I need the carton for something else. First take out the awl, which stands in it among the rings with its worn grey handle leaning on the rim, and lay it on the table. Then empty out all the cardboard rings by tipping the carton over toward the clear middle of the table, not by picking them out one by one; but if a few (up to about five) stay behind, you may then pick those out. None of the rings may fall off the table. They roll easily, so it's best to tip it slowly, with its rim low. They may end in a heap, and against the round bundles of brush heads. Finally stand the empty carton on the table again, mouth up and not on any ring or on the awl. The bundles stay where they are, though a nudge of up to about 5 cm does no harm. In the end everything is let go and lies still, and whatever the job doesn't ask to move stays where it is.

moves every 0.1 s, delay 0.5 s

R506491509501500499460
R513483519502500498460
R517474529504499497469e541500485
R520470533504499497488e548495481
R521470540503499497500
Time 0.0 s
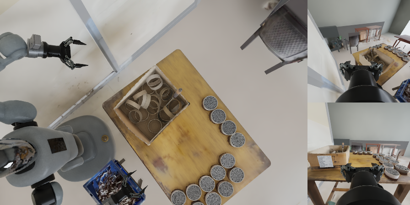C582 R488808188577526558561496421101e350817114 L425739337578561510513500401101e294686276

R522469545503499497500
R520472551503497498500e571493495
R519476553502497498500e573484495
R515485555499497499500
R512489560499496501500
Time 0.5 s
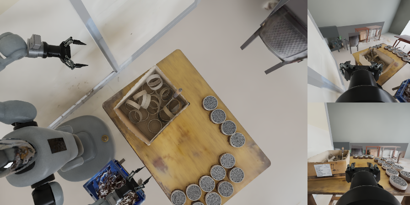C582 R497798199579520558560499420061e367818110 L425739337578561510513500401101e294686276

R511490562499496501500e567497529
R512491562499496501500e562494533
R513497561498496501500
R514499561499497502500
R516503560499497502500e545491542
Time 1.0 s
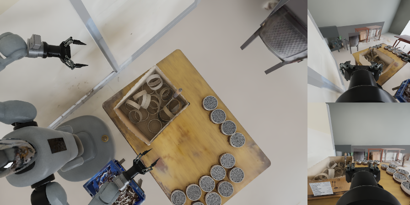C582 R506787225577517561562500422061e401818114 L425739337578561510513500401101e294686276

R518505559498497501500e540490543
R520509557498499502500
R521511556498499502500
R519512550e526485537
R518511543498500501500e524480528
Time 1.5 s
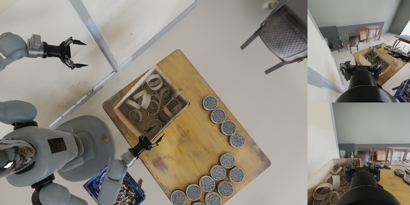C582 R512786256573521565567500426061e429817134 L425739337578561510513500401101e294686276

R515508535
R512506530499499501500
R508504515e510489509
R504501504e506491500
R502499499
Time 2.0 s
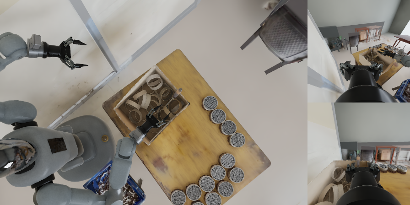C582 R521790284570525567569500427061e444813155 L425739337578561510513500401101e294686276

hold
hold
R507502505
R513504511499500501500
R518506517e513481512
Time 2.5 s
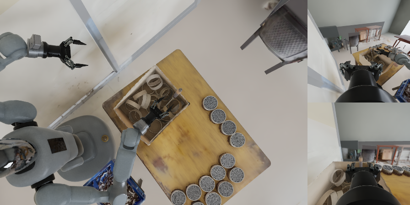C582 R524792294569526567570500428061e449808163 L425739337578561510513500401101e294686276

R520506519e515477513
R522507518498501501500
R521508518
R518505516
R516506512499500501500e509482510
R509503507e508485504
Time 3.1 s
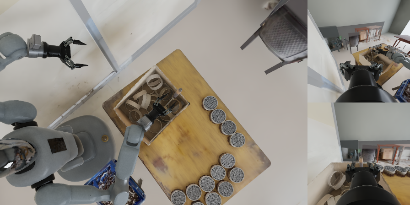C582 R529794299569527567570501428061e452804166 L425739337578561510513500401101e294686276

R504499501
hold
hold
R500500500500500500460
R500500500500500500460
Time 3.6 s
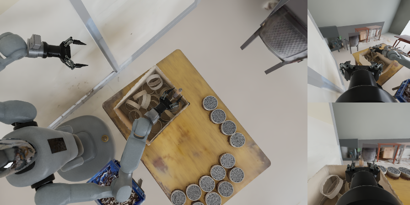C582 R538797307568530567570501428061e456797173 L425739337578561510513500401101e294686276

R500500500500500500460
R500500500500500500469
R500500500500500500477
R500500500500500500477
R500500500500500500477
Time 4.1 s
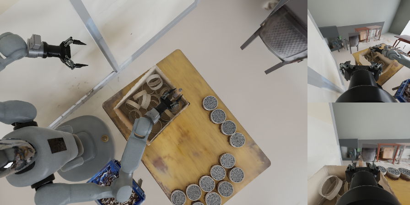C582 R538797308569530566569501428040e457796174 L425739337578561510513500401101e294686276

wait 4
R504487504
R508473508
R511457509
R510451507e512464509
R507445501499499499490e513459502
R505440494498499498490
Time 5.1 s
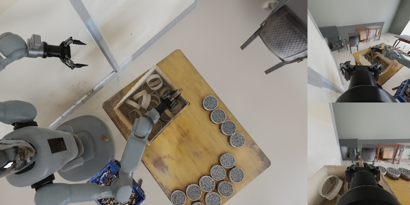C582 R538797308569530566569500428023e457795174 L425739337578561510513500401101e294686276

R499440484499499498490
R493442478499498498490
R488452470497496498490e505456465
R484459466495494498490e502442452
R485474459491492496490
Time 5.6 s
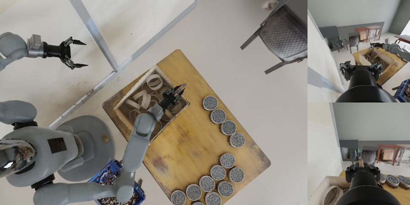C582 R542776310568531567570499429023e461781177 L425739337578561510513500401101e294686276

R483487458490489495490
R483505453488487495490
R483516449486486495490e477464445
R482522448485486495490e475472451
R483523448485485495490
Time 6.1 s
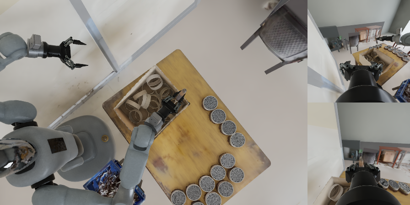C582 R537753296563534570576494435023e463762162 L425739337578561510513500401101e294686276

R482523449485485495490
R483524448485485495490
R482523449485484496490
R483523449486485496490e478489475
R484522448486486495490e478492477
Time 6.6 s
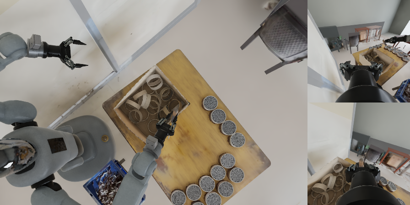C582 R527760272547547575588474461023e454744136 L425739337578561510513500401101e294686276

R484524447485485495490
R483525451486485496490
R484527452487486496490
R485532459488488497490
R485538466489489497490
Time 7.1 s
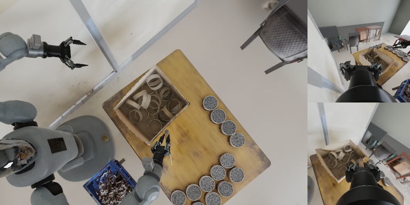C582 R518773245530564570592461497023e443741120 L425739337578561510513500401101e294686276

R486546475491490498490
R487552479493492499490e493520490
R486560484494493499490e495523491
R486563488495494499490
R486561491495494500490
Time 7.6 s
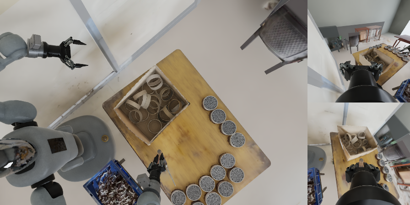C582 R509789221519579559585457530023e435742111 L425739337578561510513500401101e294686276

R487559490495495500490
R490552491496496500490
R490547493497496500490
R493535496498498500490e501512500
R494528497498499501490e502512500
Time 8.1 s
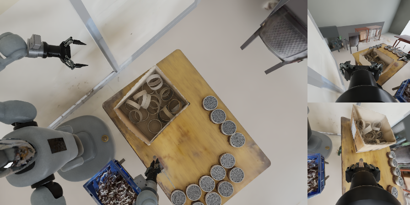C582 R504817211515585551578458547023e431750107 L425739337578561510513500401101e294686276

R498517499
R499512500
R500505501
R500503501
hold
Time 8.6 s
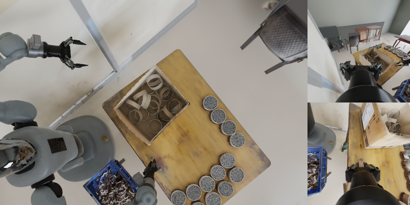C582 R500840207513588547575460554023e432755106 L425739337578561510513500401101e294686276

hold
hold
hold
R499501500500499500517
R499500500500500500517
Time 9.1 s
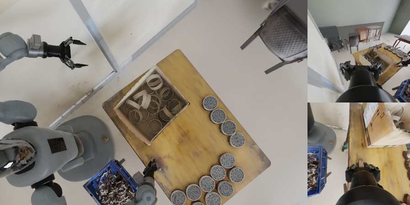C582 R500844207513588546575461554023e432756107 L425739337578561510513500401101e294686276

R500500500500500500515
R500500500500500500505
hold
hold
hold
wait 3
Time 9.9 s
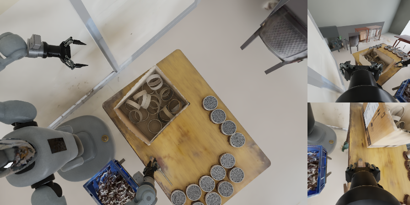C582 R500844207512588546574461554039e432756107 L425739337578561510513500401101e294686276

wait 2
R499487496500500499511
R499473493500499499511
R503459496500497495507
R505454500499495493500
R506447503498492490500
R510443506498490487500
R512442512497489484500
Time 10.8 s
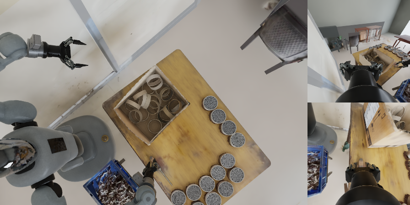C582 R499842206512588546574462555045e431756106 L425739337578561510513500401101e294686276

R513444515496488483500e507498506
R509448522496486482500e510498508
R506455525496486483500
R498466532495486483500
R495469538496486482500
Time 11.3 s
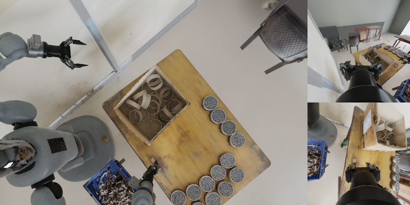C582 R502818206521587544560453564049e429753104 L425739337578561510513500401101e294686276

R486481546495486483500
R483488550495486483500
R477494555495485483500e523499523
R476496555495486483500e525501527
R474499557495486484500
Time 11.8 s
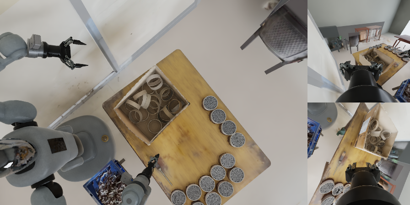C582 R506795218537582544527445579049e434750109 L425739337578561510513500401101e294686276

R475499557495486484500
R475499556495486484500
R475500555495486484500e525500543
R476500555495486484500e524503546
R476501555495486484500
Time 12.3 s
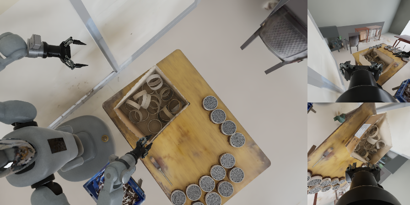C582 R497790244551571548489450586049e444748120 L425739337578561510513500401101e294686276

R477501555495487485500
R478504554495488485500
R480506554496489486500
R480510554496490487500e509505555
R484512549496492489500e506509550
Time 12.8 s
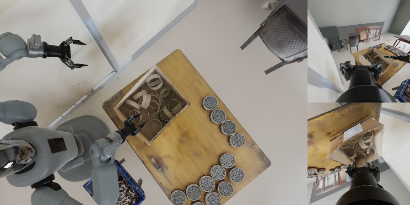C582 R486788273559558556455466583049e457745142 L425739337578561510513500401101e294686276

R485516543496493492500
R490513534497495494500
R491511529498496495500
R496506516499498497500
R499503504
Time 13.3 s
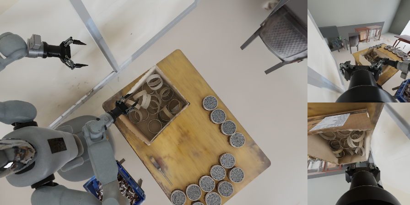C582 R475790301560546565432487572049e463744169 L425739337578561510513500401101e294686276

R502500499
hold
hold
R504506502
R506513504
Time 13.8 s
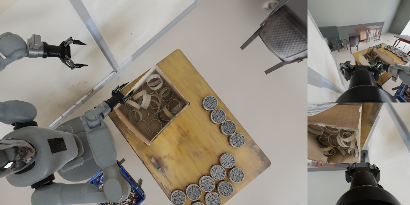C582 R470795315559543568426496567049e463746184 L425739337578561510513500401101e294686276

R507520506
R507523507
R507523507499500501500
R508523506
R507518506e501519504
R506517505e501519503
R502510503
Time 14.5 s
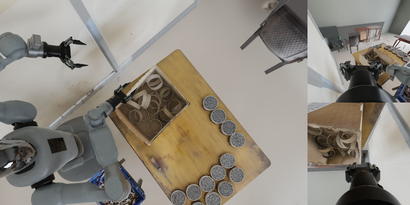C582 R472800317559543568426496567049e463749185 L425739337578561510513500401101e294686276

R500502501
hold
hold
R499500501499500501460
R499500501499500501460
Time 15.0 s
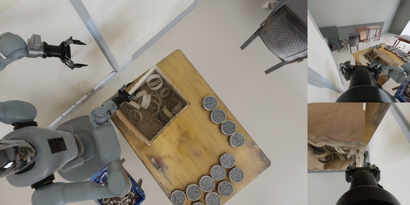C582 R476810320559544567426496568049e463756188 L425739337578561510513500401101e294686276

R500498501500500500462
R500499500500500500480
R500499500500500500494
hold
hold
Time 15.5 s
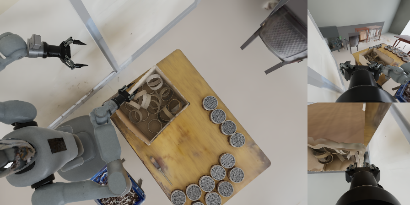C582 R475811320559545567426495568029e463756188 L425739337578561510513500401101e294686276

hold
hold
hold
hold
hold
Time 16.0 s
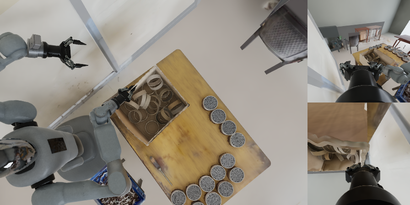C582 R475810320559545567426495567005e463756188 L425739337578561510513500401101e294686276

R505489495502500502496
R510478491505500505496
R517466487508501506496
R520462485508501506496
R524457482509501508496
R527452481511502508496e498502459
R531452479512503508496e497506461
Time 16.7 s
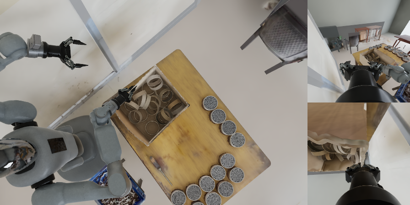C582 R476808319557546568426492567005e463756185 L425739337578561510513500401101e294686276

R531457480512503509495
R534462478513503510495
R537463477513504510495
R539468474513505510495
R538470475514504510495
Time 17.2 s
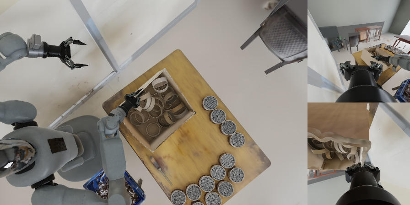C582 R487790310552543573431471566005e464754166 L425739337578561510513500401101e294686276

R537474472514504510495
R538476470514505510495e492517477
R538479468514505509495e491519478
R537481468514504509495
R536485466514504510495
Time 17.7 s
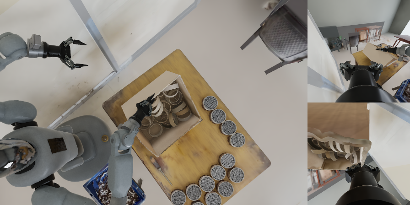C582 R504773299548537579443445561005e461757150 L425739337578561510513500401101e294686276

R536486464515505510496
R535490463515504509496
R534493463514504508496
R530495465513504508496e490517486
R526495468512503507496e491516489
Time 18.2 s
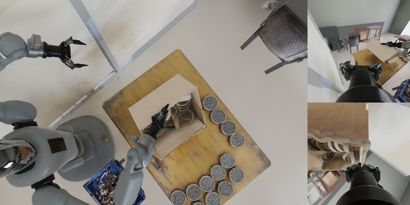C582 R521764284548527584459423548005e456764137 L425739337578561510513500401101e294686276

R520496474511501506496
R518497477509501504496
R511496487505501502496
R504495496
R499492500
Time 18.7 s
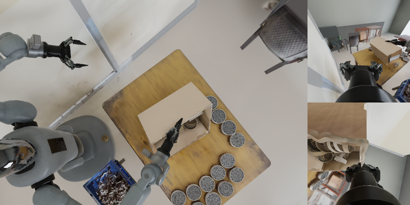C582 R537762266550516585476408531005e451770129 L425739337578561510513500401101e294686276

R499492501
R499492501
R499492501
R499494501
R500496500
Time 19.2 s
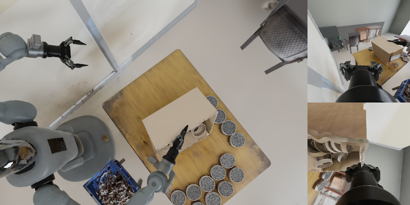C582 R543763259550512586482405524005e449772126 L425739337578561510513500401101e294686276

R500498500
hold
hold
hold
hold
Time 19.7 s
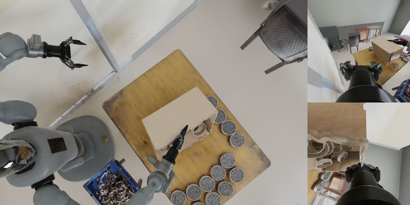C582 R543762259550511586481404523005e449772126 L425739337578561510513500401101e294686276

hold
hold
hold
hold
hold
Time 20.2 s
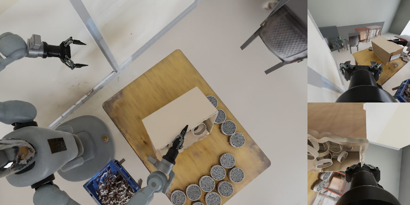C582 R543761259550510586481404523005e449772126 L425739337578561510513500401101e294686276

hold
hold
hold
hold
hold
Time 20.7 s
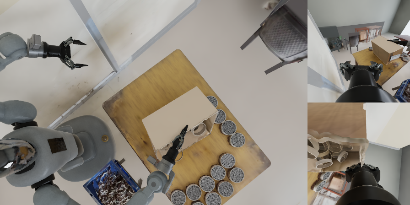C582 R543761259550510586481404522005e449772126 L425739337578561510513500401101e294686276

R503501496502500501496
R505502492504500502496
R508506487504500503496
R510509485505499503496
R512509483506499503496
R513510481506500504496
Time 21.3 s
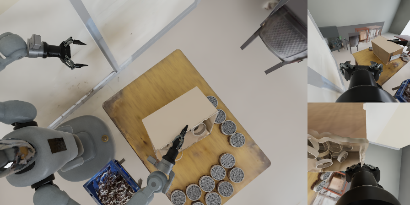C582 R543761259550510586481404522005e449773126 L425739337578561510513500401101e294686276

R514511479506500505496
R513510480507500505496
R514511480507500505496
R513512480507500505496
R513512479506501505496
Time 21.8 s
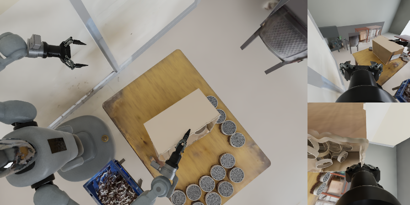C582 R546762253548503588485402512005e447774124 L425739337578561510513500401101e294686276

R513511479506501505496
R513509480507500505496e498511501
R513509480507500505496e498511502
R512508481507501506496
R511506481507501506496
